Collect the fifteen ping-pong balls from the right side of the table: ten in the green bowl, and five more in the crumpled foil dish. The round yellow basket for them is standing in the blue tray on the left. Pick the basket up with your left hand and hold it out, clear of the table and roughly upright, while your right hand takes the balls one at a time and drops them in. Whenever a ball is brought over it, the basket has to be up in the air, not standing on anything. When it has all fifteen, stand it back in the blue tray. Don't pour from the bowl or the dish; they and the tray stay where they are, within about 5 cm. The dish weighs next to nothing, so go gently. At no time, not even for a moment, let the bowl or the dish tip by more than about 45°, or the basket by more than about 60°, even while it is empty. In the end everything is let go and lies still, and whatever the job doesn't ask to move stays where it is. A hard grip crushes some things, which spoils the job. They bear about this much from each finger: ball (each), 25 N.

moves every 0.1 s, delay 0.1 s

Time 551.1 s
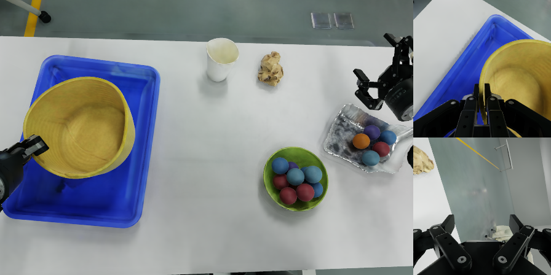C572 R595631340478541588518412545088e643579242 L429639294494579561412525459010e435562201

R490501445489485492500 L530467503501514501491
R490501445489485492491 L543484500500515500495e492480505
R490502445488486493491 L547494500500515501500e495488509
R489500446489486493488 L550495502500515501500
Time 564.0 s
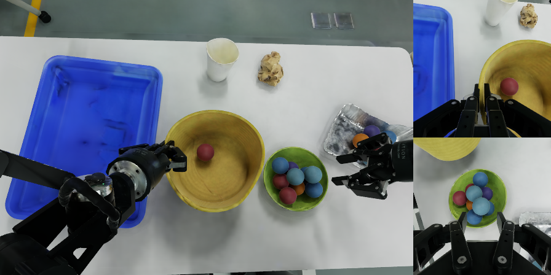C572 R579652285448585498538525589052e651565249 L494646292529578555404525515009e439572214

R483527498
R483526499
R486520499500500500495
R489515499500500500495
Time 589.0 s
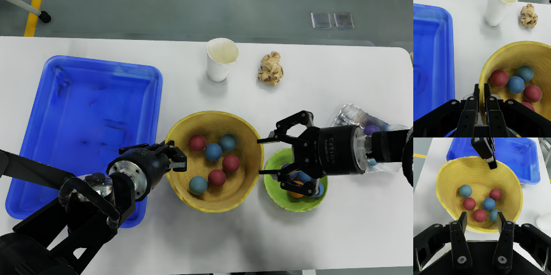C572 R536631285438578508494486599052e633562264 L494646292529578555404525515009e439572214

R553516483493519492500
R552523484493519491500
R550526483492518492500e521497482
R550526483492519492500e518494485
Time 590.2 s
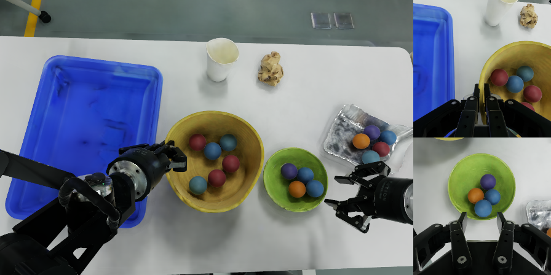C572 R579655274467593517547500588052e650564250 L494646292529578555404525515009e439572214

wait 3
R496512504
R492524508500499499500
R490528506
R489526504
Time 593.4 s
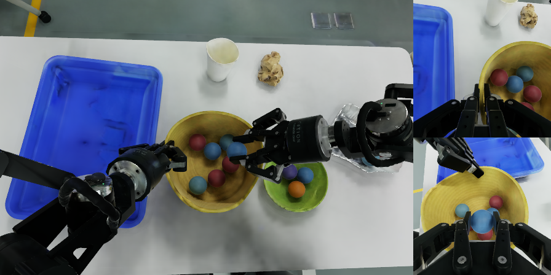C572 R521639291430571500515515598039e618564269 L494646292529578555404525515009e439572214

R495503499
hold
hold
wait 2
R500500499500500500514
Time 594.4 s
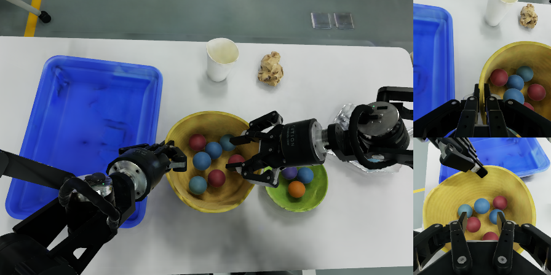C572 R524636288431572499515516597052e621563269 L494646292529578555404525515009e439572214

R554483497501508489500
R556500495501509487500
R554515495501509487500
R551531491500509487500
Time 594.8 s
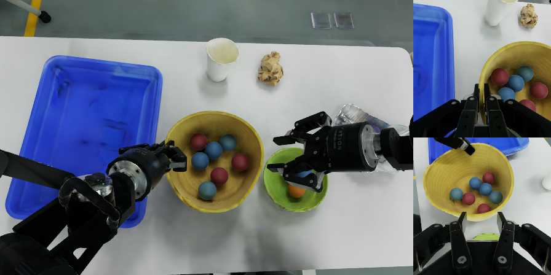C572 R546636287445583508530510595052e634558266 L494646292529578555404525515009e439572214

R547538491500509487500
R541541491499509488500
R537541493499509489500e498509497
R523535496499506492500e492507501
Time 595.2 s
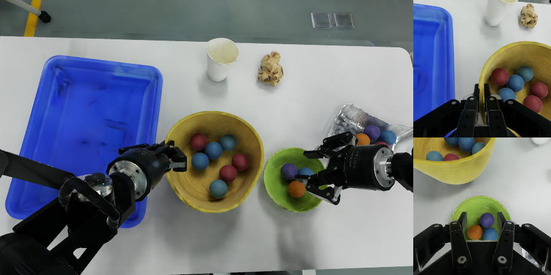C572 R565653285463592515544503590052e638561263 L494646292529578555404525515009e439572214

R509527500500502496500
R501514501
R500505498
hold
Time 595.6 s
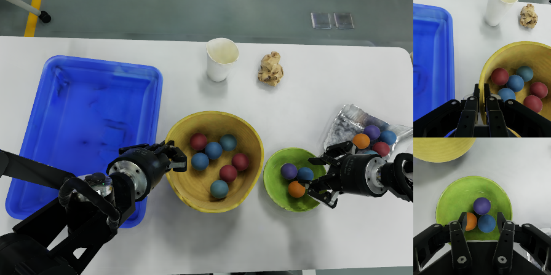C572 R567660285467593516546501589052e635564263 L494646292529578555404525515009e439572214

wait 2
R494511503
R489523507
R488528506
R488527504
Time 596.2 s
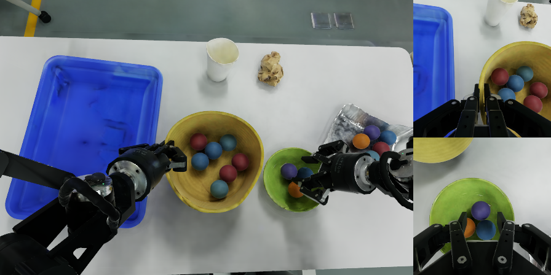C572 R564667288466593516546501589052e630568263 L494646292529578555404525515009e439572214

R491521503500500499495
R493515501499500499495
R495508500500500500490
R498503500500500500490
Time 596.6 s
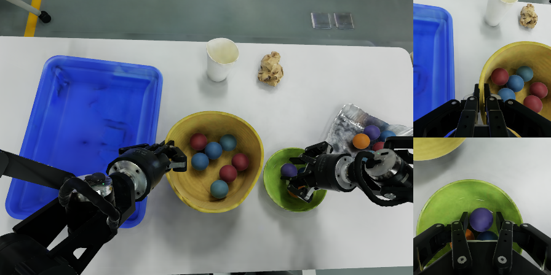C572 R561673289467593516546501589047e624572262 L494646292529578555404525515009e439572214

R500501500500500500490
R501500500500500500494
hold
hold
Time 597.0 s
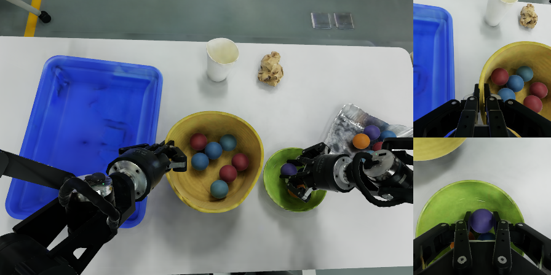C572 R561674289467593516546501589039e625572262 L494646292529578555404525515009e439572214

hold
R505486497500500500507
R510472494
R506455497501497504500
R501445498501495507500
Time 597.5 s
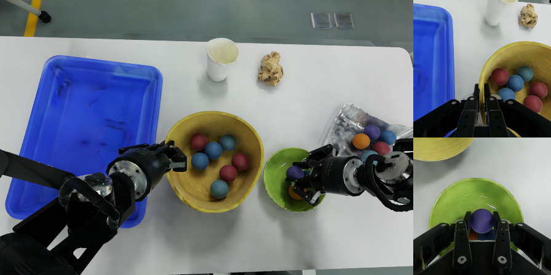C572 R563664285464592514544503590039e630567263 L494646292529578555404525515009e439572214

R485445505501494509500
R470448509501493511500
R461450511501492512500
R460452511501492512500
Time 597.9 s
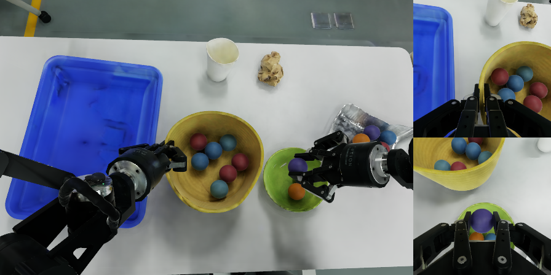C572 R554645286451587510535509593039e635558266 L494646292529578555404525515009e439572214

R453462511501492512500
R446472510501491512500
R445496508501491511500
R447515506501492511500
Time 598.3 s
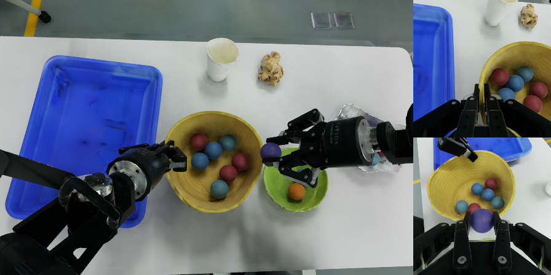C572 R535631289436577503522514597039e628555269 L494646292529578555404525515009e439572214

R460523500499495507500
R471522498499498503500
R484512499
R494504497
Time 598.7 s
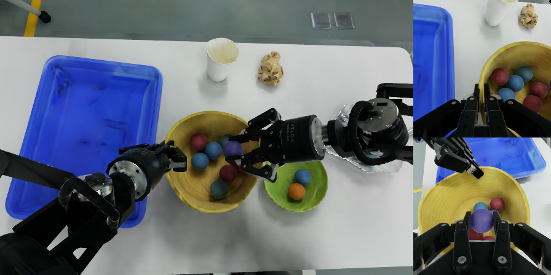C572 R519639290430571499514515598039e615563270 L494646292529578555404525515009e439572214

hold
hold
R500499500500499500514
R500498500500499500514
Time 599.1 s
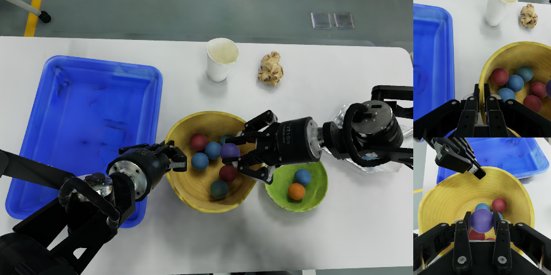C572 R519639290430571499514516598041e615563270 L494646292529578555404525515009e439572214

R515488499501498498509
R530478497502497496500
R548479498505493490500
R559484496507488484500
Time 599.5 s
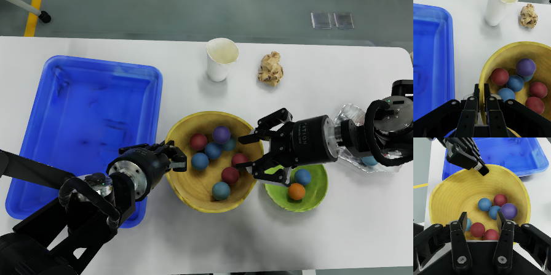C572 R530634287435576496508512599052e622556271 L494646292529578555404525515009e439572214

R561500497508487483500
R559515498508487484500
R557529495506487483500
R552533495506487483500
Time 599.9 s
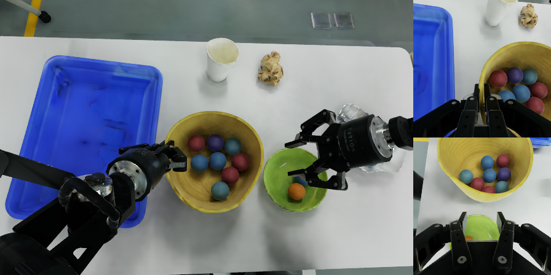C572 R555640285457590495489501599052e630547271 L494646292529578555404525515009e439572214

R548535495506487484500e501505499
R544536495506487485500e499510499
R530535494503492489500
R514530496502496494500
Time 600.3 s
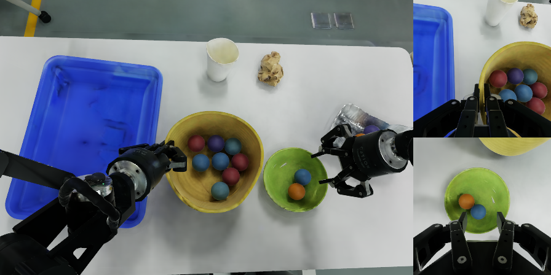C572 R572655284478597498472496596052e629548271 L494646292529578555404525515009e439572214

R504516498501498498500
R501505497
hold
hold
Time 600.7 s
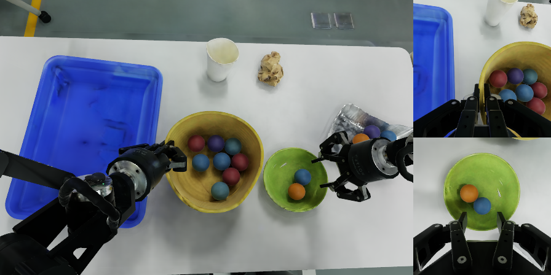C572 R573659283479598498470495595052e627552271 L494646292529578555404525515009e439572214

hold
R497511501
R494522501
R494526498500501499500
R494524498
R494520498
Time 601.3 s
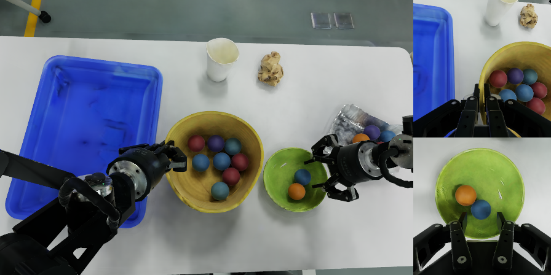C572 R572667284480598499471495596052e624557270 L494646292529578555404525515009e439572214

R495518498
R496514499499500500495
R497510498499500500495
R498505499500500500490
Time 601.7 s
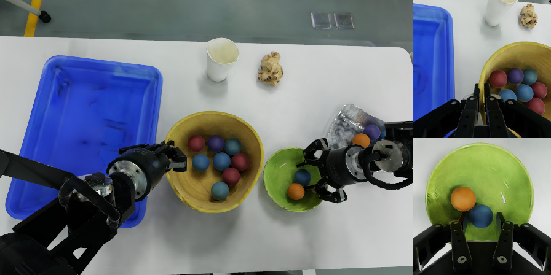C572 R570674284480598499471495596048e620563269 L494646292529578555404525515009e439572214

R500502499500500500490
R500500500500500500491
R500500500500500500495
hold
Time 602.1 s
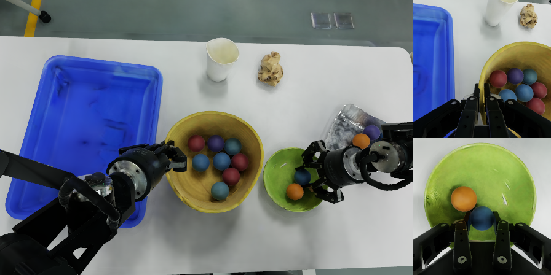C572 R569674284480598498471496596039e619563269 L494646292529578555404525515009e439572214

hold
R504485500500500500495
R508470500500500500507
R501453505502500505500
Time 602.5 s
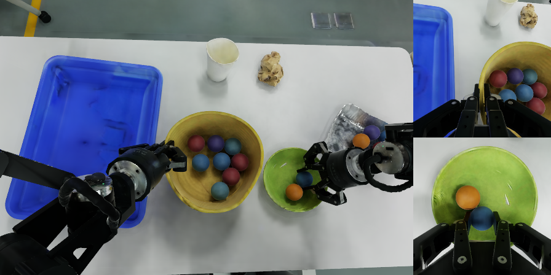C572 R571669282480598497470497595039e623559270 L494646292529578555404525515009e439572214

R491443507502500511500
R475446509502501514500
R461453511502501515500
R452457509502500515500
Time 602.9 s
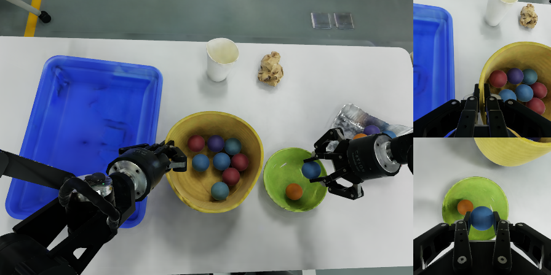C572 R560648284462592499472490596039e630549271 L494646292529578555404525515009e439572214

R452458509502500515500
R447465509502499516500e494505502
R443473509502499516500e486513503
R443493506500500515500
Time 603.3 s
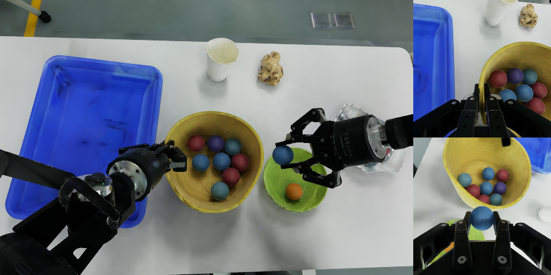C572 R542634287444583501475482595039e628549272 L494646292529578555404525515009e439572214

R442508506500500514500
R455516502500500509500
R467516500500500505500
R482509500
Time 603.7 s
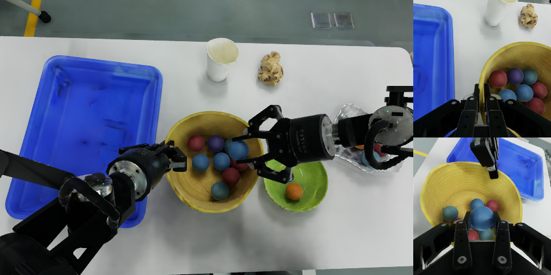C572 R521637290431573501478478595039e617559272 L494646292529578555404525515009e439572214

R493502499
hold
hold
hold
R499498500500500501514
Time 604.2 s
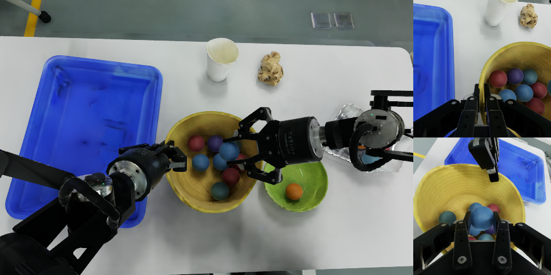C572 R519638289431572501478478595039e614561271 L494646292529578555404525515009e439572214

R499498500500500500514
R515490495497503499509
R530481491495505499500
R548483491490513497500
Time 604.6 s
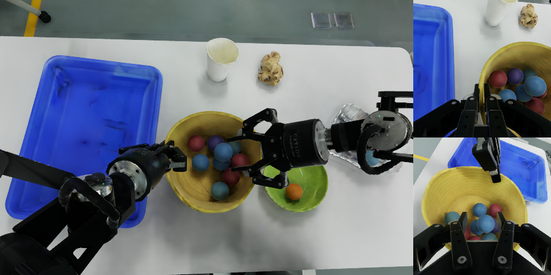C572 R524634286431573500481483597052e621559270 L494646292529578555404525515009e439572214

R559489488485520495500
R561508485484522494500
R559523485483522494500
R555533484482521494500
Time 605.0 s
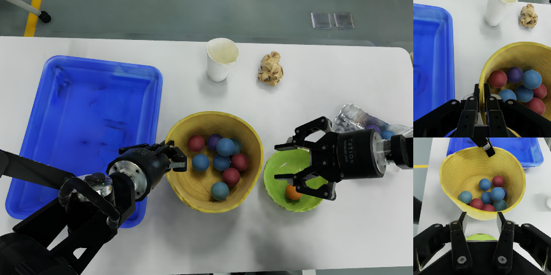C572 R545634283437577502507503600052e637555266 L494646292529578555404525515009e439572214

R553538486482522494500e525515474
R549541485483521494500e520517475
R546542485483521495500
R530537490488515496500
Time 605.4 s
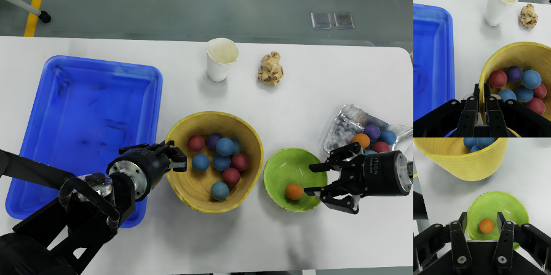C572 R568652277445583500541528587052e646561257 L494646292529578555404525515009e439572214

R514532494493508497500
R502516495497503500500
R500505496
hold
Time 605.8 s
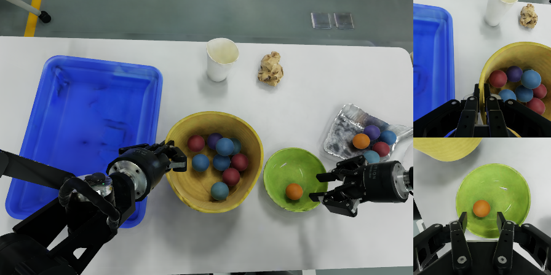C572 R571660276446584499548531582052e646565254 L494646292529578555404525515009e439572214

hold
hold
R494512499499500499500
R488523500
R482526499
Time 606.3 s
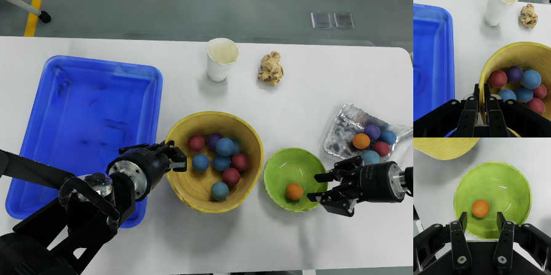C572 R570665277447585499548531582052e643568254 L494646292529578555404525515009e439572214

R482526499500499500500
R485520498500499500495
R489514498499499500495
R494507499499500500490
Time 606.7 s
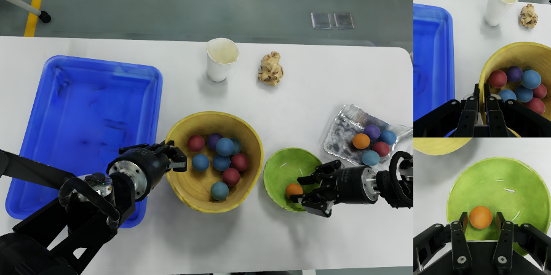C572 R564673277447585498548531582048e636574255 L494646292529578555404525515009e439572214

R497502500500500500490
R499500500500500500491
R500500500500500500495
hold
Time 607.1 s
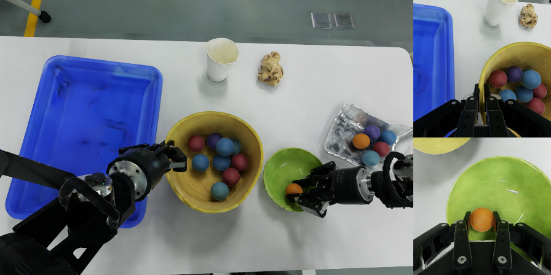C572 R564673276447585498548532582039e636574255 L494646292529578555404525515009e439572214

hold
R508487500500500500495
R516473499500500500507
R513456505503498501500
R504445509506495504500
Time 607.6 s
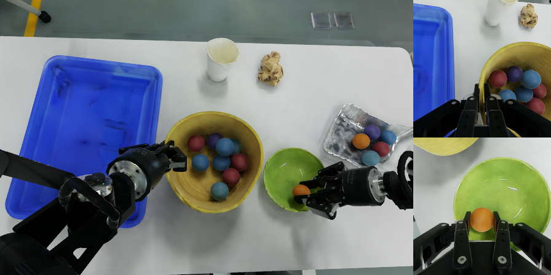C572 R567664275447584497546532583039e640569256 L494646292529578555404525515009e439572214

R481446514508493506500
R465453516508492505500
R454454515508491506500
R451455515508491507500
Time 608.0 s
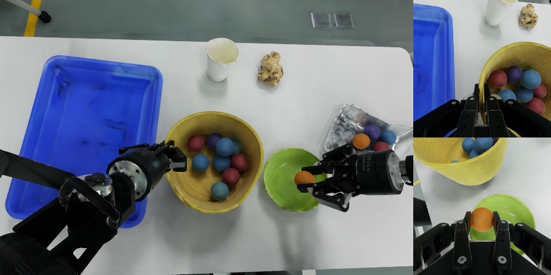C572 R557646279441581499536527589039e643562259 L494646292529578555404525515009e439572214

R447464516508491507500
R443472518508491507500
R443492517507491506500
R444509517507491506500
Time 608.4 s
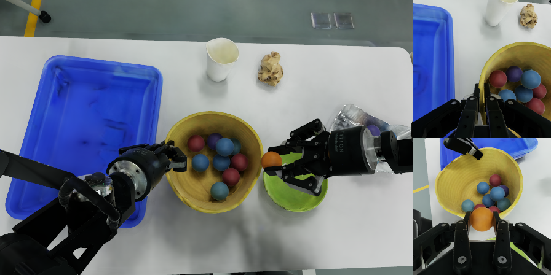C572 R533633287432573500521519596039e630562266 L494646292529578555404525515009e439572214

R456518511504494504500
R468518507502497502500
R484511503
R494503499
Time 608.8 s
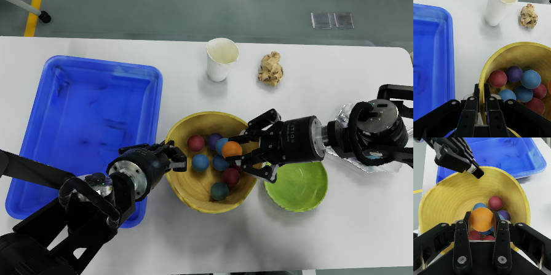C572 R519639290429571499514515598039e617566268 L494646292529578555404525515009e439572214

hold
hold
hold
R500499499500500500514
R500498499500500500514
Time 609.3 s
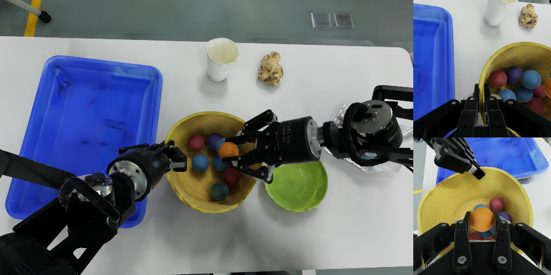C572 R519639290429571499514515598041e616566268 L494646292529578555404525515009e439572214

R515491502500500498510
R531485506501500497500
R548483512503501493500
R558486511502502490500
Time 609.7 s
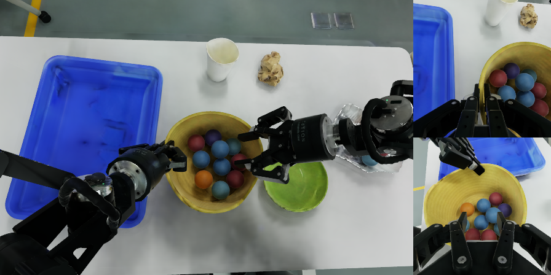C572 R530635291433574499514514598052e624561268 L494646292529578555404525515009e439572214

R561494512503502489500
R562503511503502488500
R561511510502502488500
R560515510503502488500
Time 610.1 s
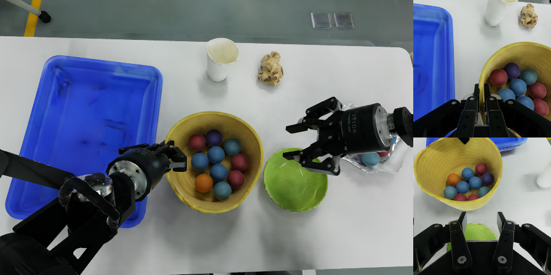C572 R554636295446584503518508598052e636553267 L494646292529578555404525515009e439572214

R560517509503502488500
R559517508502502488500
R559516509502502488500
R559516510502502488500
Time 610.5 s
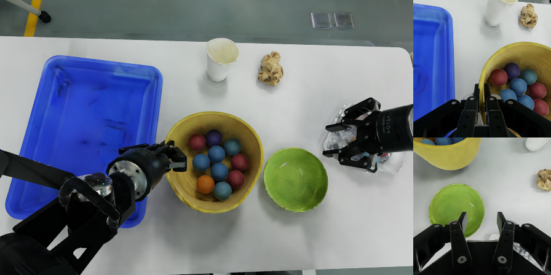C572 R575643298460591507520501598052e643549264 L494646292529578555404525515009e439572214

R559517510502502488500
R558517509503502489500
R555518508503502489500
R553521506502502489500
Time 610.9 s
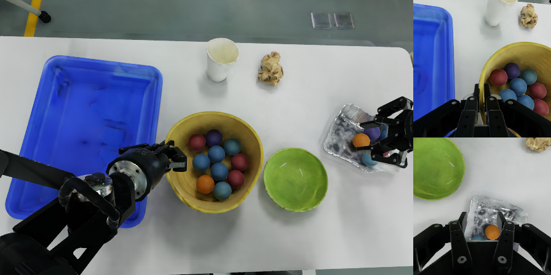C572 R602652303478597512522493597052e646548262 L494646292529578555404525515009e439572214

R535522506501502493500
R521523505500501496500
R507515501
R501505499
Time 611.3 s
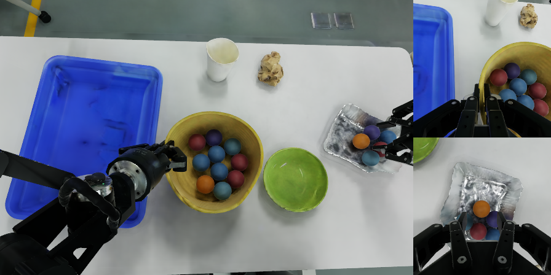C572 R612660306486598514523489597052e646551261 L494646292529578555404525515009e439572214

R499501499
hold
hold
R498510502
R497521505
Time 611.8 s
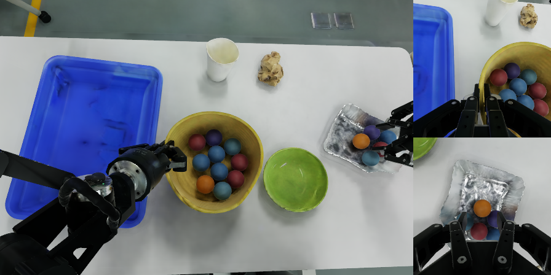C572 R612661307486598514523489597052e644554262 L494646292529578555404525515009e439572214

R495525503
R494525502
R495521502
R496518501
